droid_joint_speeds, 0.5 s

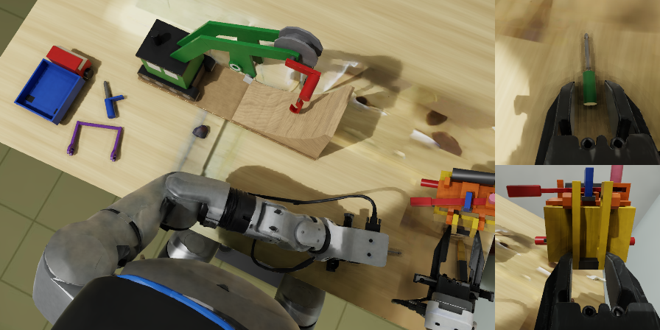R joints 0 -77 62 12 18 -66 -50, 250 -265 169, 96 23 15, 14 -88 45, 28. L joints -46 0 -83 21 -48 23 9, 199 -195 10, 24 -78 -58, -96 -29 -1, 27. Camera 107 -5 712, 19 9 -98, 43 -90 0

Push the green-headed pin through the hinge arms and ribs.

[0.00, 0.00, 0.00, 0.00, 0.00, 0.00, 0.00, 0.79, -0.01, 0.00, 0.00, -0.01, -0.01, 0.02, 0.01, 1.00]
